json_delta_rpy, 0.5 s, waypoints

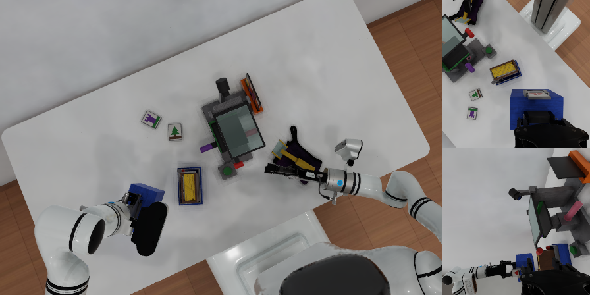R 263 -70 153, 59 81 -2, -3 0 -100, 45. L 320 273 227, 2 -4 -100, -72 69 -4, 40. Camera 275 76 1087, 10 -6 -99, -44 -90 1

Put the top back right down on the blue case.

{"right": {"position": {"x": -0.2, "y": -0.2, "z": -0.1}, "rotation": {"roll": 0.1, "pitch": 0.0, "yaw": 0.0}}, "left": {"position": {"x": 5.4, "y": -104.4, "z": 21.5}, "rotation": {"roll": 2.4, "pitch": 0.9, "yaw": 17.2}, "grip": 0.45}}
